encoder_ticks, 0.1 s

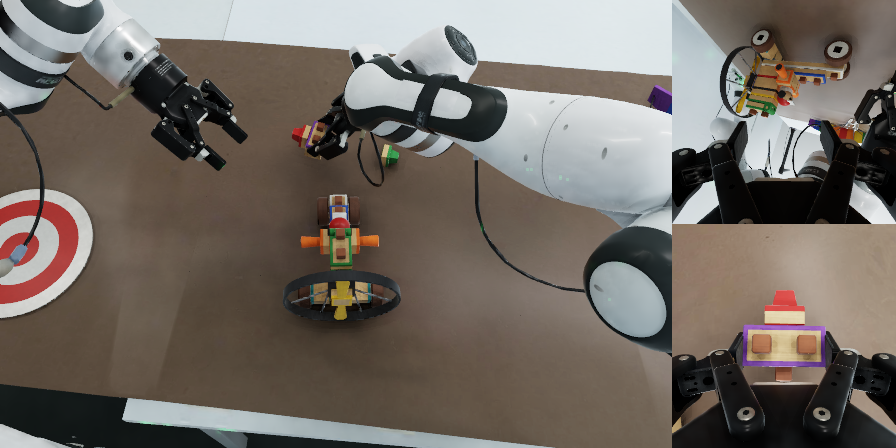R joints 19 40 18 -87 35 147 -75, 619 113 67, 6 64 -77, 99 -13 -3, 64. L joints -18 3 13 -114 -48 87 -74, 463 218 219, -35 -74 -57, 93 -21 -30, 72. Camera -7 8 859, 49 6 -87, 10 -99 -1
2266,2498,2256,1063,2448,3725,1194,64,1846,2087,2196,746,1501,3039,1210,72

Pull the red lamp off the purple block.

2154,2424,2371,954,2572,3721,1022,24,1850,2064,2198,682,1443,3133,1263,71
